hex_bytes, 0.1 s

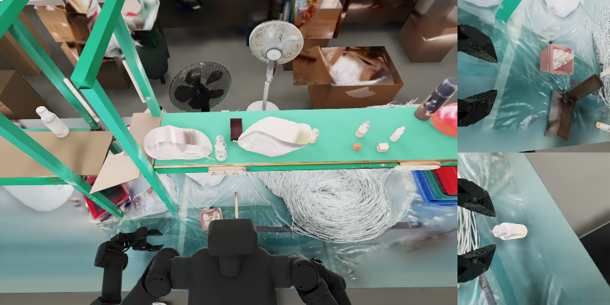R 386 1471 213, 16 95 27, -87 1 49, 51. L -397 1422 323, 62 76 18, 27 1 -96, 50. Camera 1591, -2 85 53, 100 2 0

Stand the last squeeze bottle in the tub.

8117FF84980080080090C800800800800800800798
